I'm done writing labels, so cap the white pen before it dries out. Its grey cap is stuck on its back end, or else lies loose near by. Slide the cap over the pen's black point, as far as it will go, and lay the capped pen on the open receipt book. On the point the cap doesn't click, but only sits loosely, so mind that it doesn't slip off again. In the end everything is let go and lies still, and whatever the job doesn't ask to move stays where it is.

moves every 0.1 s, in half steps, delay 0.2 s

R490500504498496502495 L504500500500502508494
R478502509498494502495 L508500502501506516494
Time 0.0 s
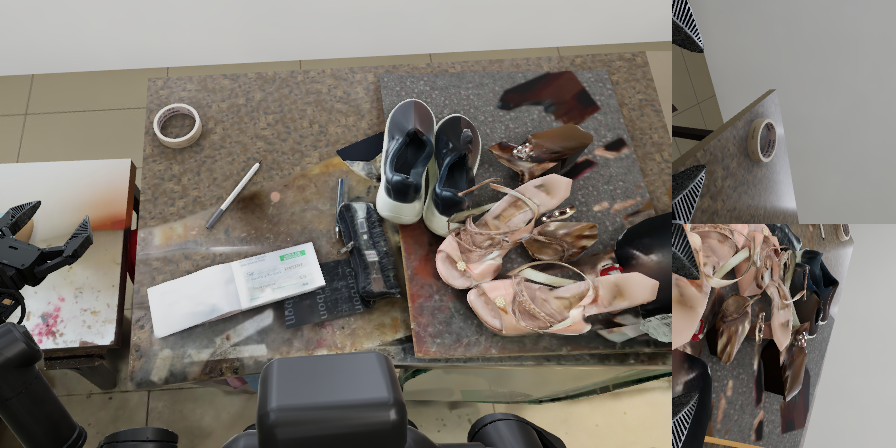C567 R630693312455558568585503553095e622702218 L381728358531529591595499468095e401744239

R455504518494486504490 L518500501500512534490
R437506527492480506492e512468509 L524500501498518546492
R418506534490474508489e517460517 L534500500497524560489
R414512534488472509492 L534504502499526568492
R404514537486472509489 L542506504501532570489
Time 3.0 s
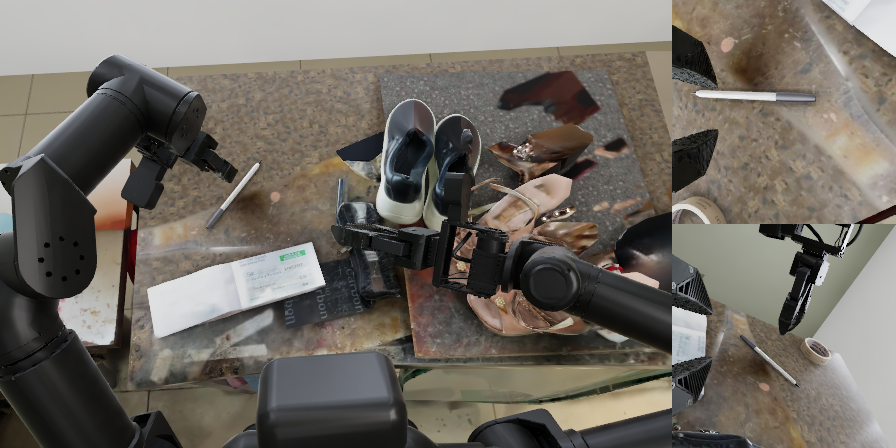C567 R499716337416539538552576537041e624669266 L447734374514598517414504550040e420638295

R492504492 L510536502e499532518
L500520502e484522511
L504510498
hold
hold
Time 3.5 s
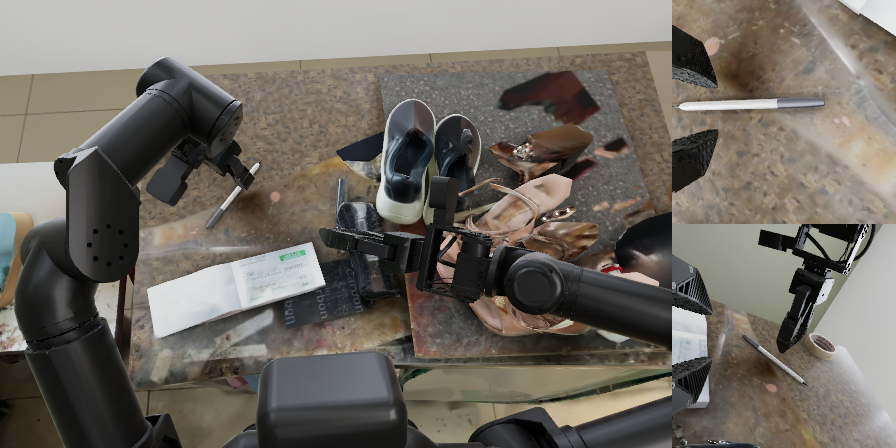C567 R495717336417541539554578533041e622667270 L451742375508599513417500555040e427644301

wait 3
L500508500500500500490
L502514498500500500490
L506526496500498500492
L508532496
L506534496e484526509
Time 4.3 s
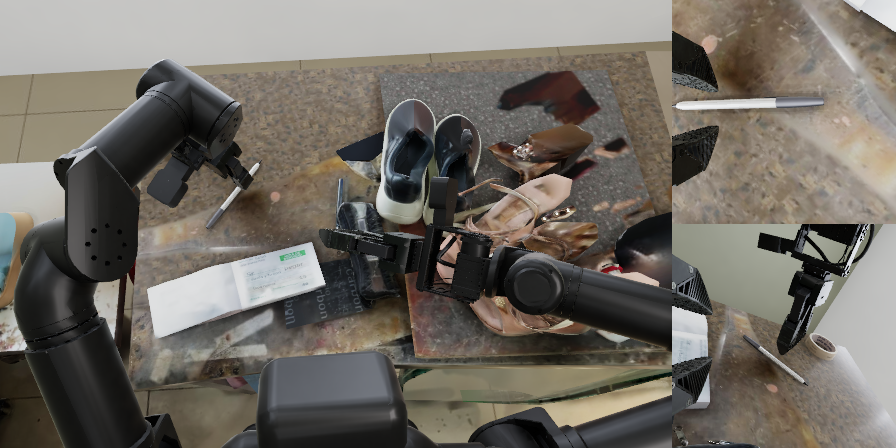C567 R495717336417541539554578533041e622667270 L451743375508599513416499555032e426645302

L504532498e482526509
L508522498
L504512500
L502504502500498500470
L502502500500498500470
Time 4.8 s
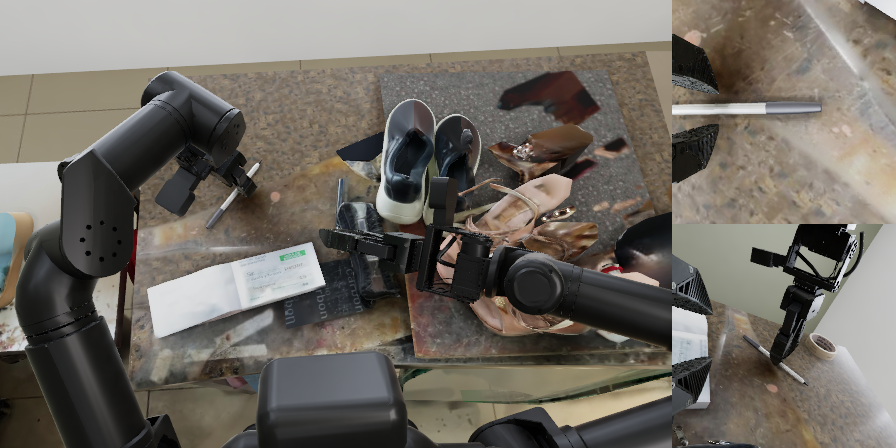C567 R495717336417541539554578533041e622667270 L452750375508599513416500555030e424650303

L502500500500500500479
L502502498500502500494
L502502498500500500494
L502502498500500500494
hold
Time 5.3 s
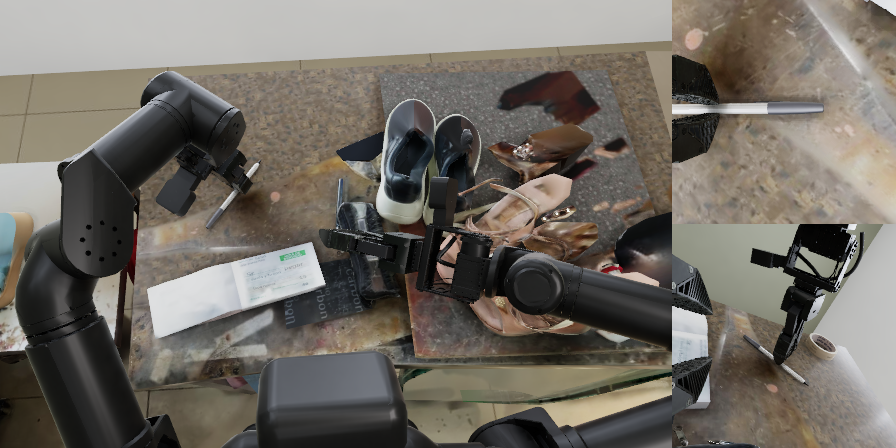C567 R495717336417541539554578533041e622667270 L452750375508599514416499554007e424650303

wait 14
L500494498
L500484498
R498502502 L502466500502498494494
R496502504 L506450506504496490494
R495506512502502502500 L516442509507488478494
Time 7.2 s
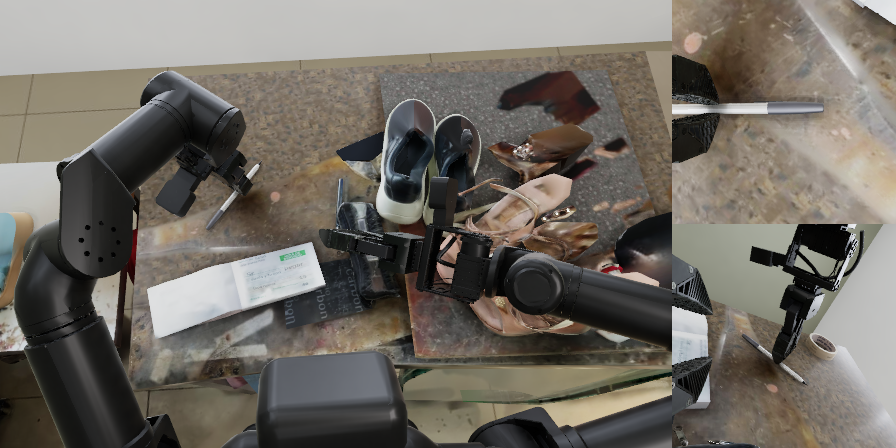C567 R495717336417541539554578533041e622667271 L452749374509599513416500554007e423649303

R493508520504504504500 L526440509510480467494
R487516523502506506500 L532444506514468455494e398502457
R483520523502508508500 L546450502513462447494e383516448
R479522517502512508500 L554448489508452452494
R476522509502514508500 L563442481502448458494
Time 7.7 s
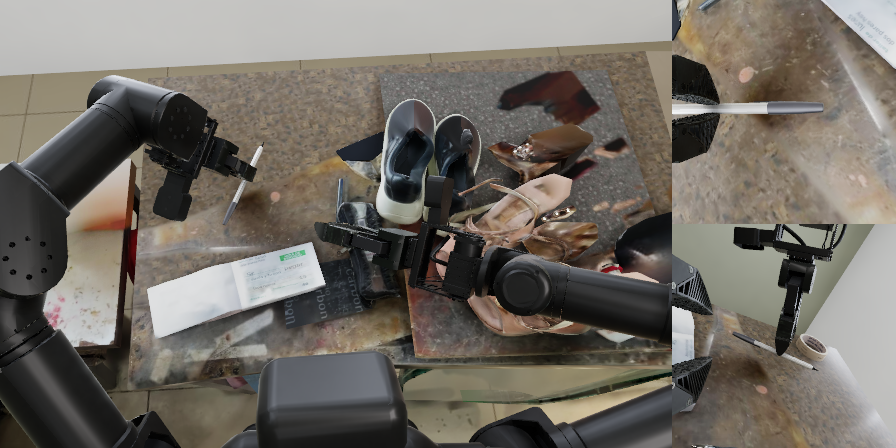C567 R493718340417536543552579533041e620667275 L459737375532592524410521538007e409646295

R476518497500512506500 L561436475496452468494
R478516493498512506500 L553438471491456478494
R484508491498510506500 L539448480493470488494
R487506487498506504500 L527460487496480494494
R494502492 L512478495498490496494
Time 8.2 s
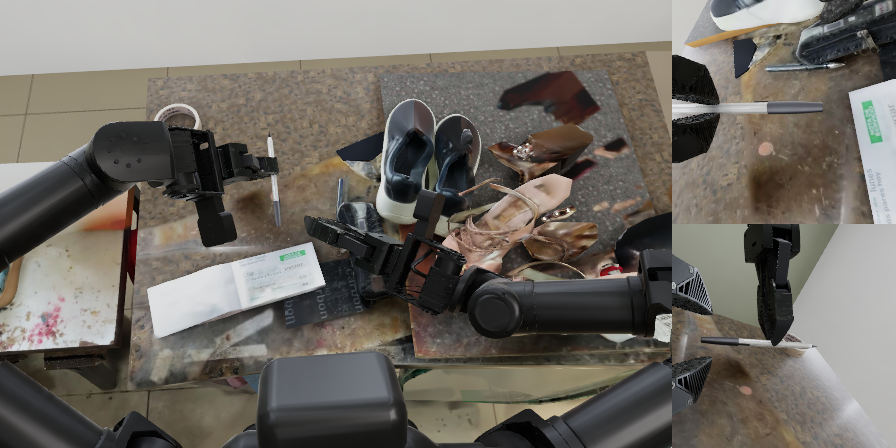C567 R488720344422530554551581528041e615670283 L473724370543581539412548497007e392647284

R496502496 L504486500
L498494504
L498494504
L498494504
L498494504
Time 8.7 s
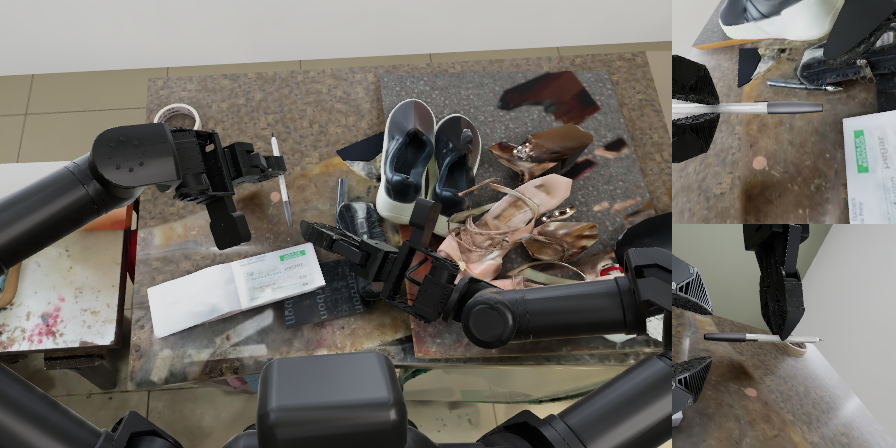C567 R487721342422529556550582527041e614671285 L475721369543581540414550491007e392646283

L498494504
L498494504
L498494504
L498496504
L500498502
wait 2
R494502502500500500487
R488504507498500500487
R477510513498500500488
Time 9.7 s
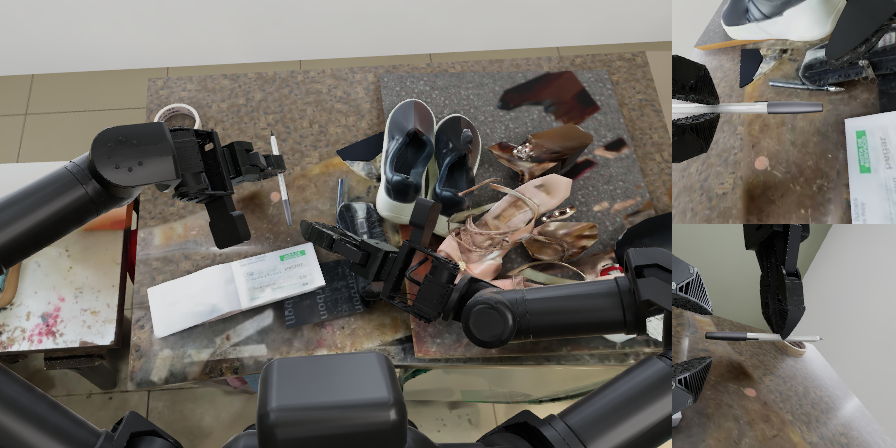C567 R487721342422529556550582527039e613671285 L475721369543581541414550491007e392646283

R469512520498500500494
R465516516
R467514516
R477510511
R484506507
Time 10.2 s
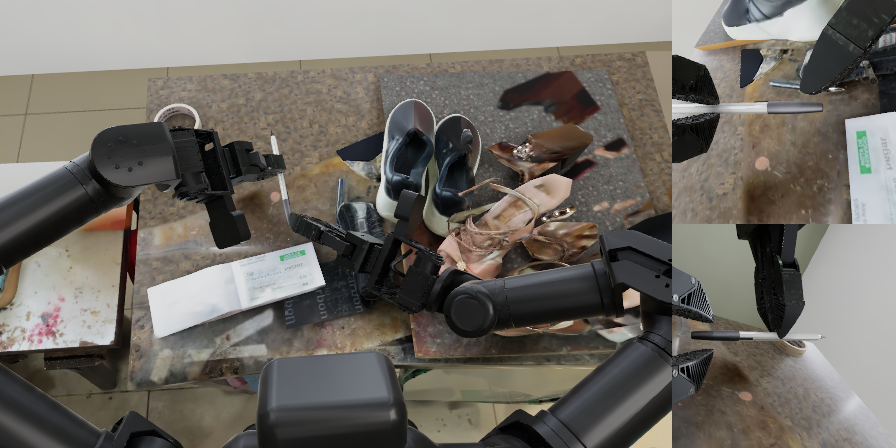C567 R481723347423530556550582526026e608671292 L475720369543581541414550491007e392646283

R492502502500502500474
R498502500500502500474
R498502494498498500482
R498502494498498500489
R498502496500498500489
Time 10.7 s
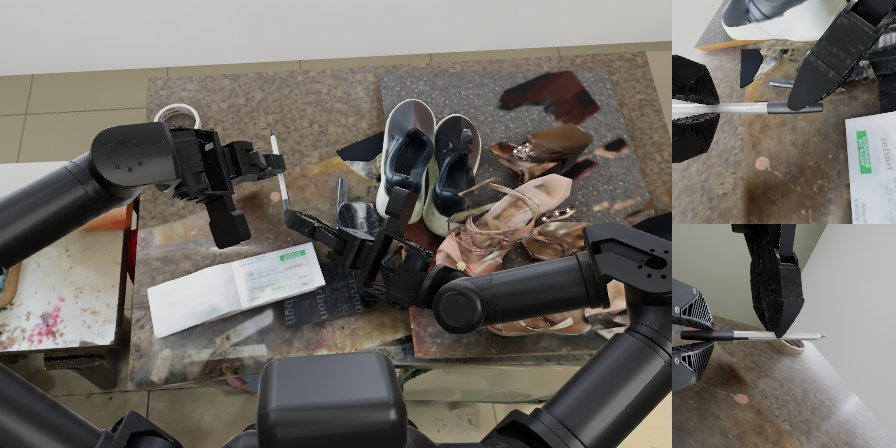C567 R478724349423530557551582525011e604672295 L475720369543581541414550491007e392646283

R498502494500498500489
R498502494
R498502494
R498502494
R498502494
R498502494
R498502496
R498502496
R498502496
R498502496
R498500496
R498500496
R500502496 L500498502
R500502494 L500498504
R500502490 L498498508
R499504486 L496498510
R501506478 L493496520
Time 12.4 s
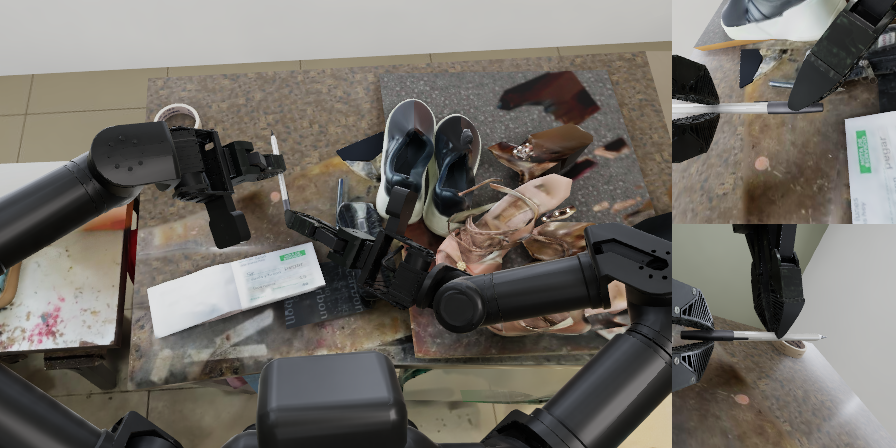C567 R478724349423529556550583526011e605672295 L475720369543581541414550492007e392646283

R503508470 L489494529
R504508464 L490494535
R508508468 L497498530
R508510468 L495498530
R511508477 L491502526
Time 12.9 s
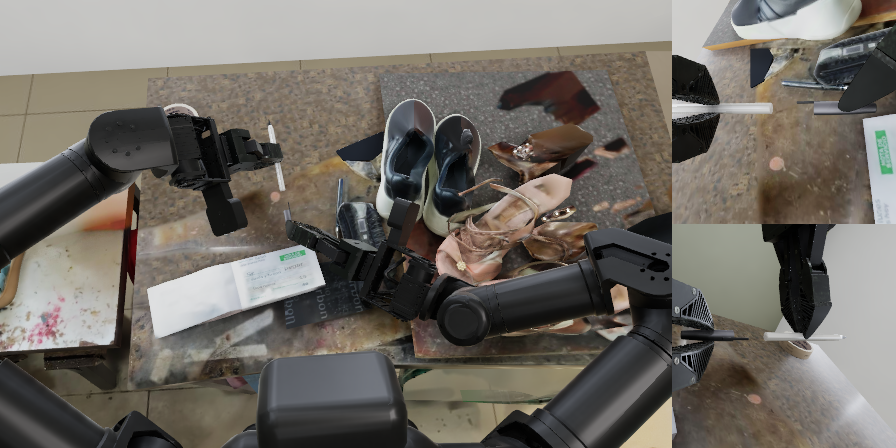C567 R479725342422529555550582527011e606673294 L474719375543580541414550492007e394646285

R509506486 L493504518
R508504492 L495506512
R508502502 L496508502
R506502504 L496506498
R506500506 L498506496
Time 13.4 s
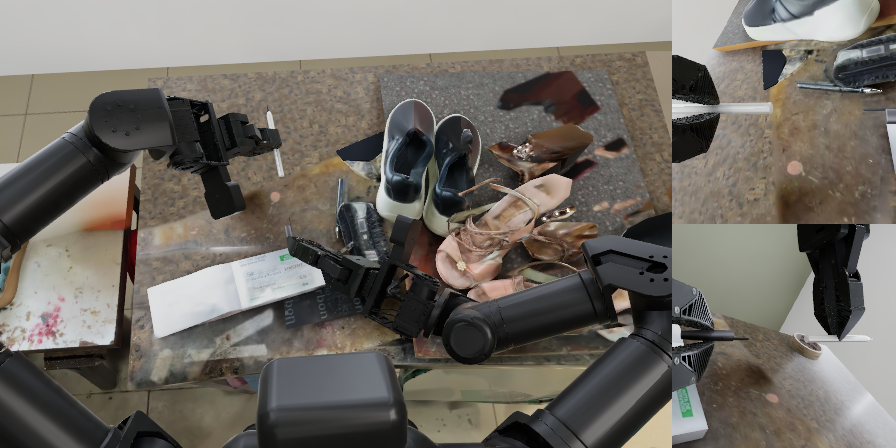C567 R479726337422530555550583527011e607674293 L473717380543580542414551492007e397646288

R504500506 L498506498
R504500508 L498506498
R504500506 L496506498
R504500506 L498508496
R504500508 L498508496
R504500508 L498508496
R504500506 L498508496
R504500506 L498508496
R504500508 L496506498
R504500508 L498504498
R504500508
R504500508
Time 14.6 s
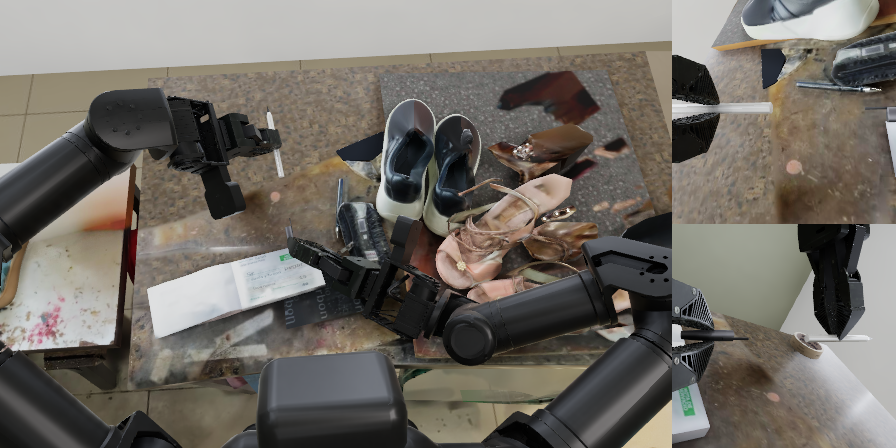C567 R480727336422530555550583526011e607675293 L473718380543580541414550491007e397646288

R504500508
R504498506
R502500504
hold
hold
hold
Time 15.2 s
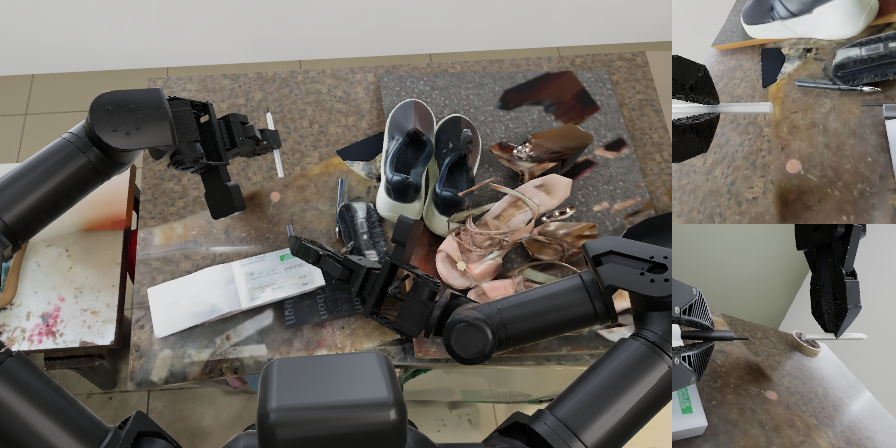C567 R480727337422530555550583526011e607675293 L473718380543581541414550491007e397646288

hold
R498494498506496498490 L496504494
R496490496514490497490 L491508486498502500494
R494484494528480495490 L483512473496506500494
R494478494538472494490 L478512461496510500494
R498474494550466490490 L471516445494514500494
R498472496557464487490 L469518435492516500494
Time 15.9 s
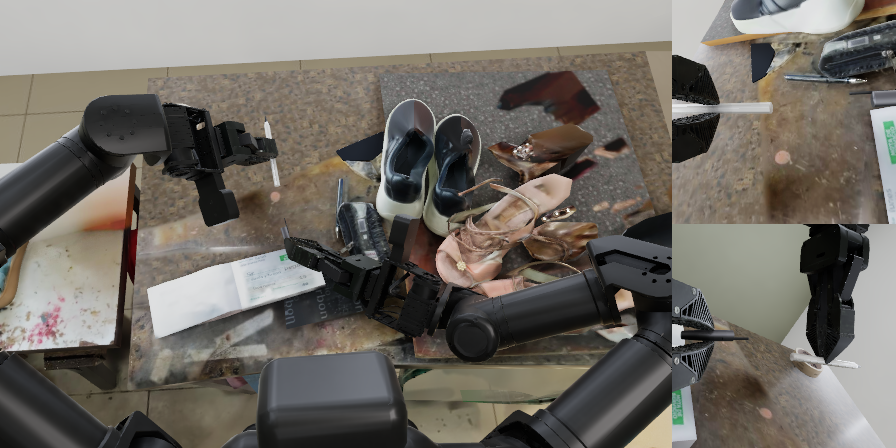C567 R478724335417524550548577543011e608673292 L471721375544582537414550493007e395647286

R502474500559462485490 L469516431492516500494
R502478500559462483490 L472514427492516502494
R506480504561464481490 L474512425494518504494
R506482502559462481490 L476512423494520506494
R506486506559462479490 L478510423494520506494
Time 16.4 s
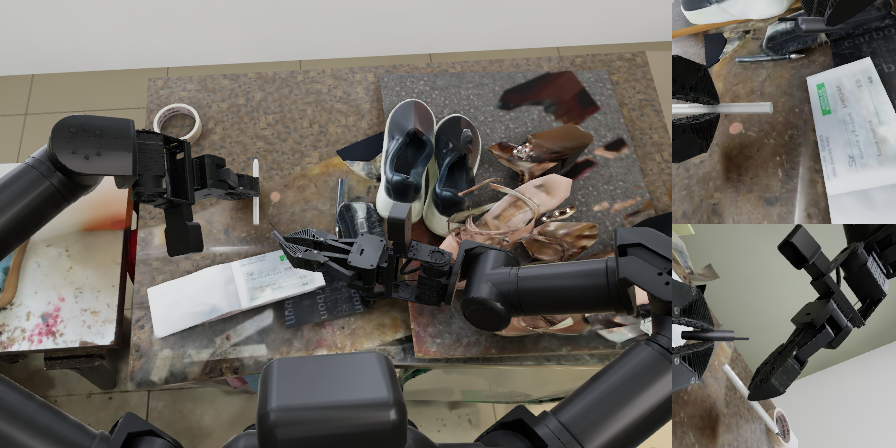C567 R477718332405514527530536588011e609666290 L464726358547585524412548502007e388649280

R506490508559464477490 L480508427494522508494
R504492508559462475490 L484506427494522510494
R505496512559460475490 L488504426496524510494
R503506518557460473490 L490502426497526512494
R501516518557462471490 L495500428497526514494
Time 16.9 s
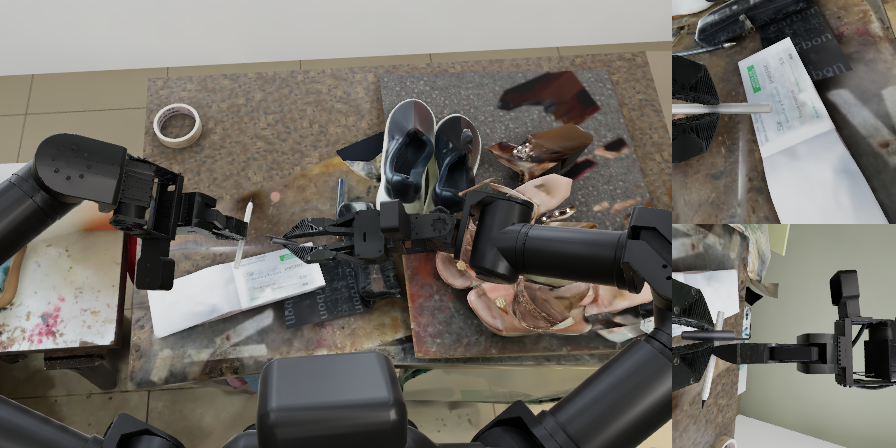C567 R478716331403526502497482598011e605659292 L459729337544589510411542517007e383649275

R499526520555460471490 L499498430497530514494
R499534522553458471490 L503498430497532516494
R499544526547462472490 L509494441497530516494
R499546522541464474490 L514492449499528514494
R499536518529472481490 L515492469498520510494e523484515
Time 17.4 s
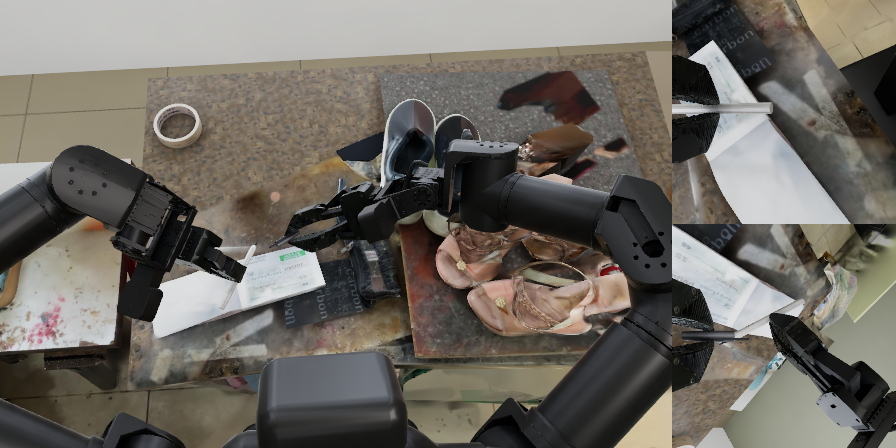C567 R479723336416553488455445570011e595653298 L458730319532594496413532537007e385646274

R499528514519482487490 L513494481498514508494
R500516506510492494490 L512498497500508504494
R500506500 L508498506
L504498508
L502498504
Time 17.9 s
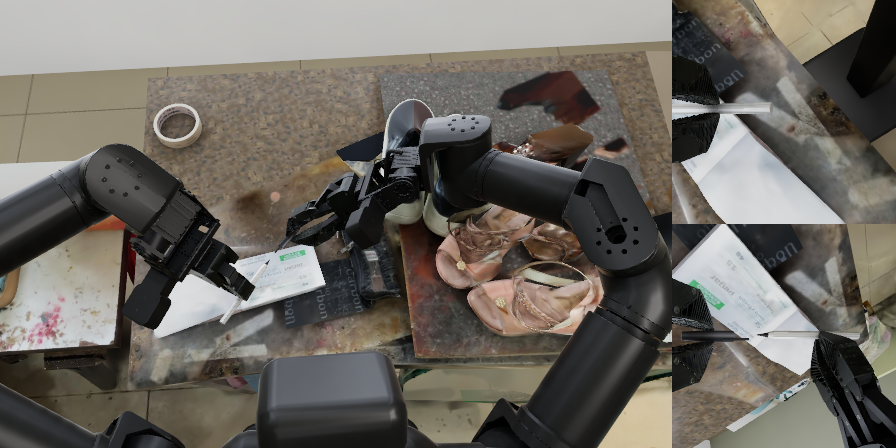C567 R480730339426566485437440549011e587653303 L461729313525596491417526549007e390642277

hold
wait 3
L502498506
L502498508
L502498508
L502498508
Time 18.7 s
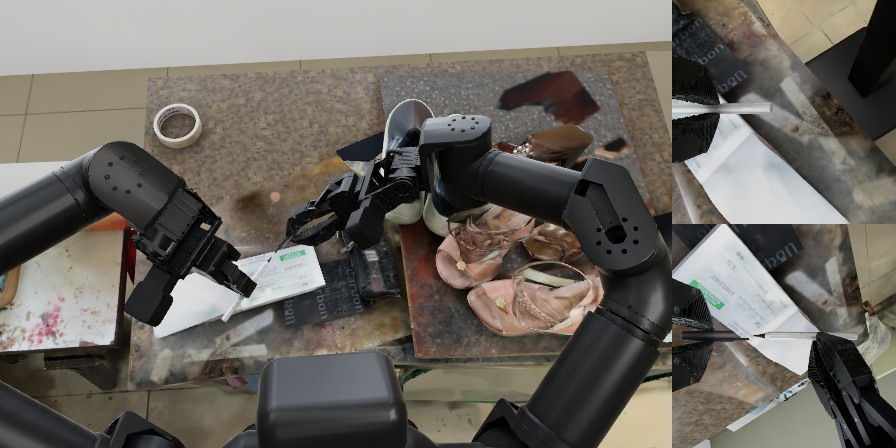C567 R480730339426566485437440548012e587653303 L462729314525596491417526549007e391642278

L506500510
L506500510
L506498506
L504496502
L504496500
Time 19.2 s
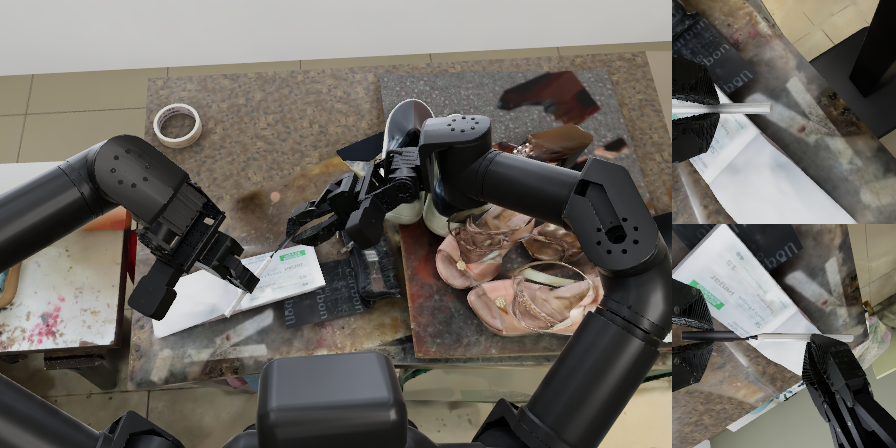C567 R480730339426566485437440548012e587653303 L463729315524597491417526549007e393641280

L504494502
L504494502
L504494502
L502498504504504496494
L500504508510508492494
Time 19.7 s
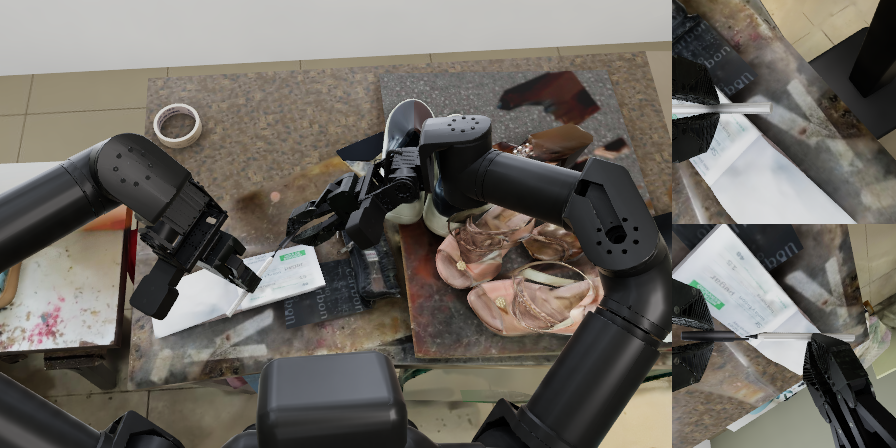C567 R480730339426566485437440548012e587653303 L464728315524597491417526549007e393641280

L500508506510510490494
L500508506510510492494
L498510506510510492494
L498510506510510490494
L498510506510510490494
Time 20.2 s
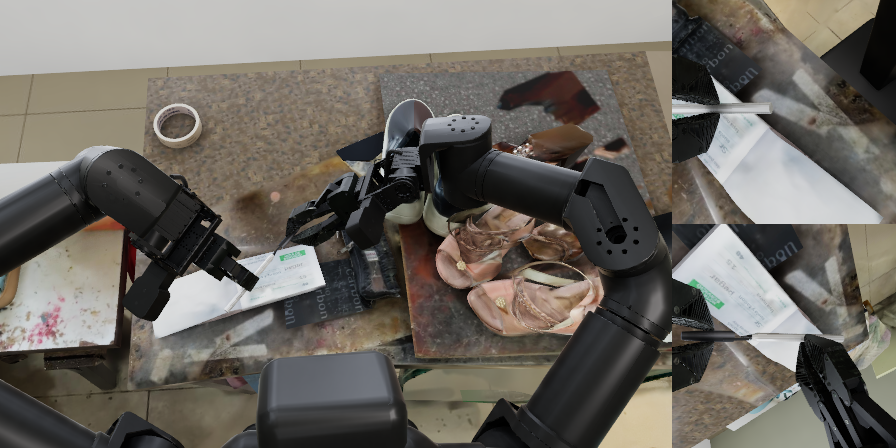C567 R479730340426566485437439549012e587653303 L463729318529596496422526557007e388646279

L498512506512510491494
L498508504506506496494
hold
hold
hold
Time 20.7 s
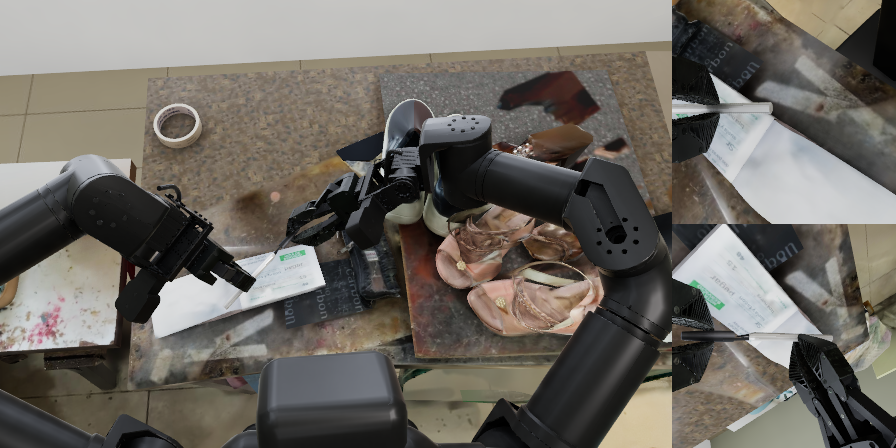C567 R480730340426566485437440548012e587653303 L463731319535594501429526565007e383652277

hold
L502500504
L504500506
L509500512
L513498515
L517498519
